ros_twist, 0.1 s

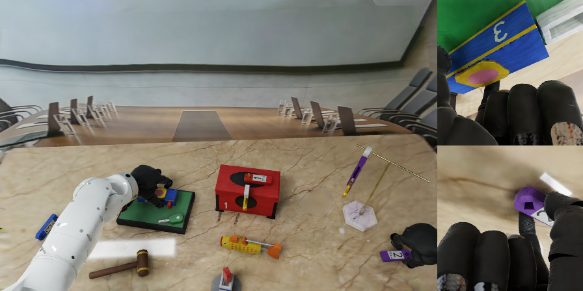R 374 -479 13, 0 41 -91, -100 -1 0, 22, tips 9 -128 188, 11 -162 187, -3 -130 114, 11 -124 105, 25 -126 96. L 582 191 44, -9 -30 -95, 97 -23 -2, 54, tips -32 123 206, -25 181 194, -25 138 99, -4 131 97, 12 130 94. Camera 33 23 810, 70 -2 -71, -5 -100 -2

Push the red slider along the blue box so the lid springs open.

right_twist: {linear: {x: 0.000, y: 0.000, z: 0.000}, angular: {x: 0.00, y: 0.00, z: 0.00}}
right_gripper: {position: 0.000}
right_thumb: {thumb_x: 0.000, thumb_y: 0.000, thumb_z: 0.000}
right_index: {index_x: 0.000, index_y: 0.000, index_z: 0.000}
right_middle: {middle_x: 0.000, middle_y: 0.000, middle_z: 0.000}
right_ring: {ring_x: 0.000, ring_y: 0.000, ring_z: 0.000}
right_little: {little_x: 0.000, little_y: 0.000, little_z: 0.000}
left_twist: {linear: {x: -0.005, y: 0.020, z: 0.154}, angular: {x: 0.39, y: -0.01, z: 0.08}}
left_gripper: {position: 0.058}
left_thumb: {thumb_x: 0.000, thumb_y: 0.000, thumb_z: 0.000}
left_index: {index_x: 0.000, index_y: 0.000, index_z: 0.000}
left_middle: {middle_x: 0.000, middle_y: 0.000, middle_z: 0.000}
left_ring: {ring_x: 0.000, ring_y: 0.000, ring_z: 0.000}
left_little: {little_x: 0.000, little_y: 0.000, little_z: 0.000}
